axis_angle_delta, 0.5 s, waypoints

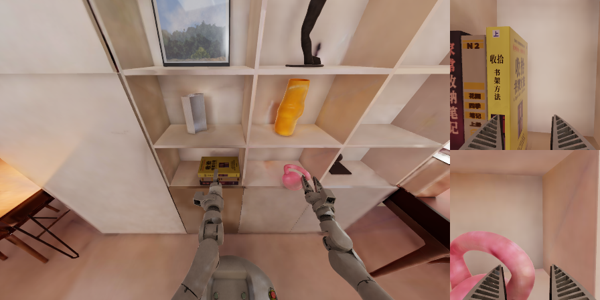R 573 -480 126, 98 -19 0, -19 -98 0, 55. L 571 79 153, 99 0 -17, 17 0 99, 59. Base. Camera 52 25 717, 81 1 -59, 0 -100 0

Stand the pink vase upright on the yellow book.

right position: 1.3 -0.2 0.0; rotation: 0.62 0.78 -0.08 0.1; gripper: 5.5
left position: 0.0 0.0 0.0; gripper: 6.0
base: 0.0 0.0 0.0
